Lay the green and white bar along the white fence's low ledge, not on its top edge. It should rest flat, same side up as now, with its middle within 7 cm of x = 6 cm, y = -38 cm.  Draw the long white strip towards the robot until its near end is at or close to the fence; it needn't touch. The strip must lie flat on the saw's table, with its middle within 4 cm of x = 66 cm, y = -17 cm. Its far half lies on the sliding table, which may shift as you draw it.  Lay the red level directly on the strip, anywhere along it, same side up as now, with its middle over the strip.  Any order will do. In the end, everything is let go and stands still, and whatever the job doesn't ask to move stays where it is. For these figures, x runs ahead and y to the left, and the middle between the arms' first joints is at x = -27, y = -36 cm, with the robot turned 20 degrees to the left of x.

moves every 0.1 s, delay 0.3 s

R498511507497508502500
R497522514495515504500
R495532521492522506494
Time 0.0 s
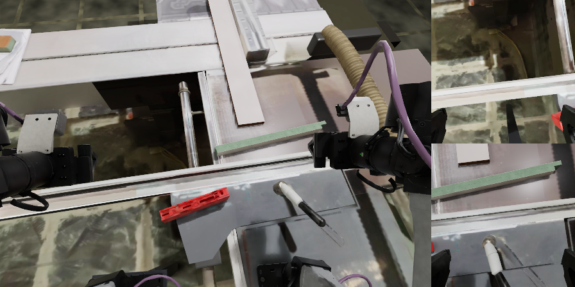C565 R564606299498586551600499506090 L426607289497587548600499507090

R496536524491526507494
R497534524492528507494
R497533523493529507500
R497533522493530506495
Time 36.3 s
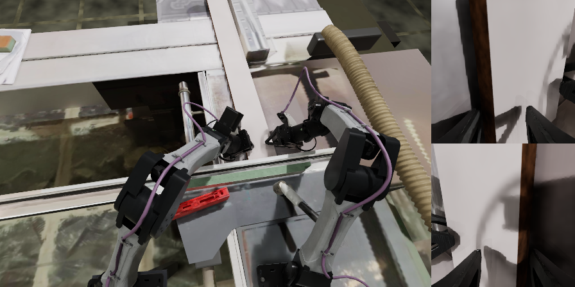C565 R552676333436577504576563515039 L533676328563575519574434514035

R502500491495499498500 L492499492
R502499492495500498500 L492499492
R501499492495500498500 L493499492
R501499492495500498500 L493499491
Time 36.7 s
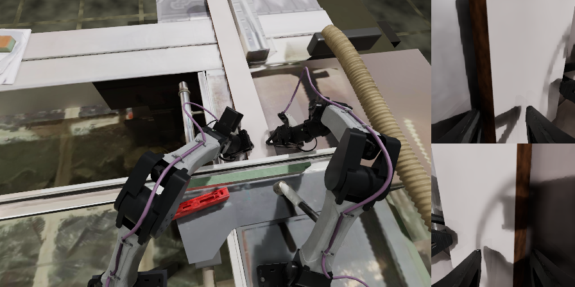C565 R553676332436577504577563515039 L533676328563575519574434514035

R501499492495500498500 L493499491
R501499492495500498500 L493499491
R501499492495500498500 L493499492
R501499493496500499500 L492499492
R501499495497500499500 L493499492
R501498498 L493499492
R500498499 L493499492
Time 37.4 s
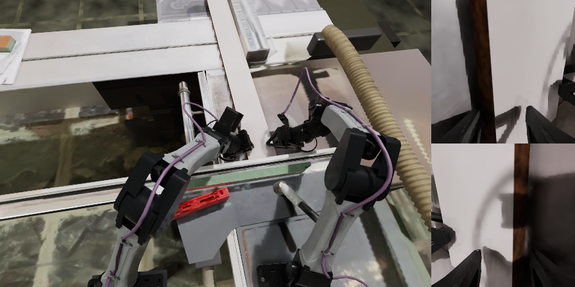C565 R553677331437578502577562514039 L533676328563575519574434514035

L493499492
L494499493
L495499495
L495499495
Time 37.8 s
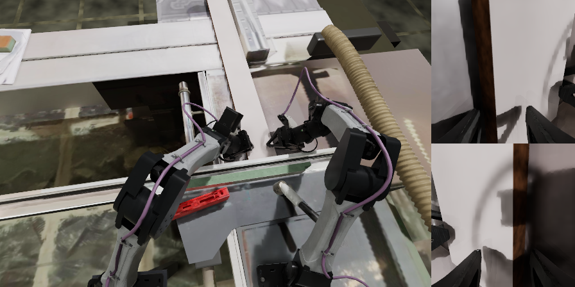C565 R553677331437578501577562513039 L533676327563575519574435514035

L495499495
L495499495
L495499495
L495499496
L496499495
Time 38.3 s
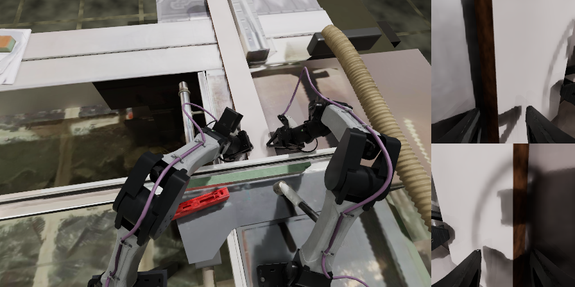C565 R553676330438578501578562513039 L533677327563576518574435514035

L496499496
L497499497
L497499498
L497499498
L497499498
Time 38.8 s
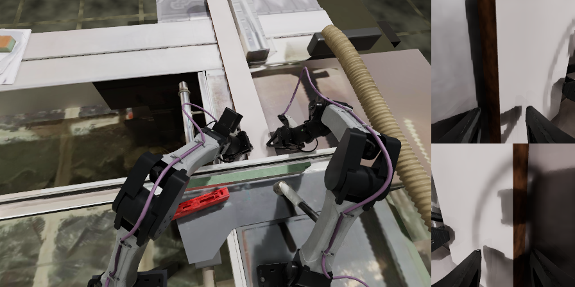C565 R553676330438578501578562512039 L532677326562576518575435515035

L497499498
L497499498
L497499498
L497499498
L498499499
hold
L499499501
L499499501
L499499501
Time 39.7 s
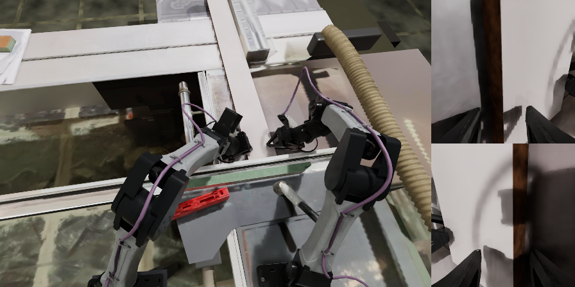C565 R553676330438578501578562512039 L532677325562577517575436515035

L499499502
L499499502
L499499502
R503483504 L495483504
R506466508 L491466507
R503449506502496499500 L493444507502500501500
R499442499502493499500 L499423511506500500500
R494446488503486497500 L501411508509500503500
R491448484506481495500 L497412501509500506500
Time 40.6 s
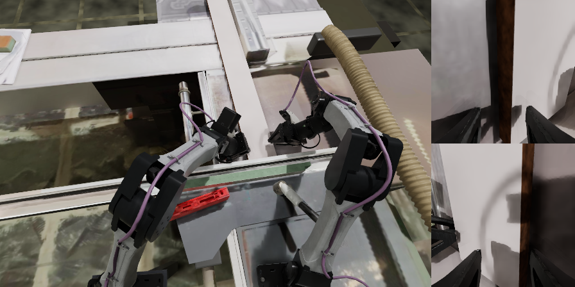C565 R554670334438579502578561514039 L529675324559579514577439517035

R488457482508480495500 L484433493507500509505
R485465482509480495500 L475454486505500510505
R486472483509481495500 L469469482504500511500
R487477484509481495500 L465477484504500510506
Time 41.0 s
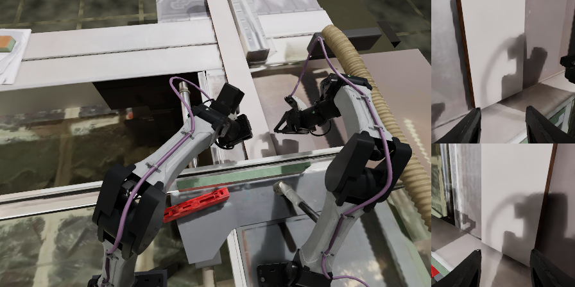C565 R554655335441581501578557524039 L527650327557580521579440514036

R486480484510482495500 L462480486505500509506
R484482484510482495500 L458482489505499508500
R487487486507486496500 L470486496505499506500
R484494483505485496500 L472485496506500505506
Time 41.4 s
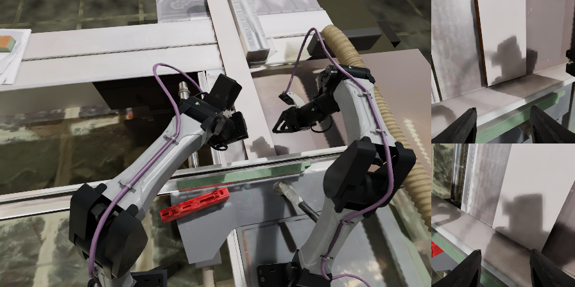C565 R550647330445583497575551542039 L518640320549584522585448511043

R482500480502484495500 L471485495506501506506
R477502475501482494500 L464483491506500507500
R482500482502486496500 L473483497506500505500
R483499480502486496505 L472482496507500505507
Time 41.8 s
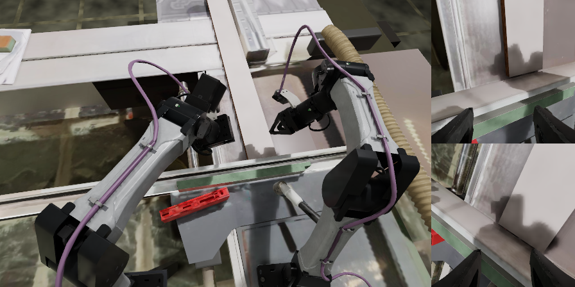C565 R546643327449586496571545555039 L507637316542587524588454511048

R483499479502486495505 L470484494506500505507
R479501476502483494500 L463485491506500507500
R482500481502486496500 L472485496506500505500
R483501482503486496500 L473484496506500505506
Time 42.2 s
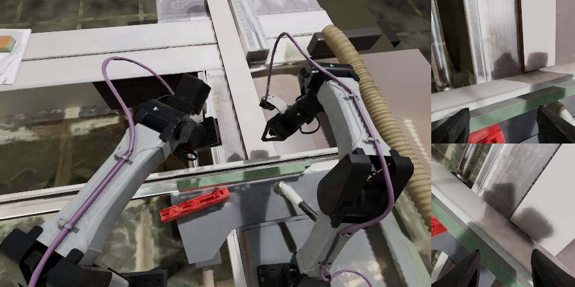C565 R539644321454588489564541566043 L496632312536589527591460509056

R484502481504486495500 L471486495506500506506
R481502478505484495500 L463485492505500507500
R483501484505486496500 L472486495505500505500
R484500486506486497506 L472485495506501505506
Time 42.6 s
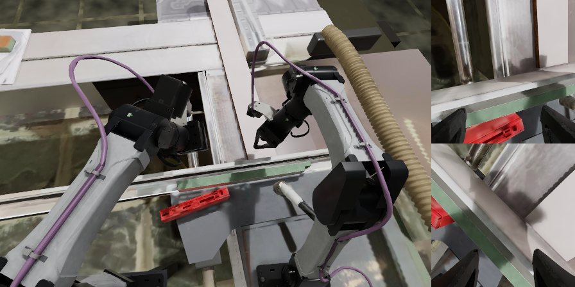C565 R533644315460590484556538574043 L486628309531590531593465509061

R484502486507486496506 L470487493505501506506
R481504482507484496500 L463486491505500508500
R484502486506487497500 L472486496505500506500
R484502487507487497500 L472486495505501506506
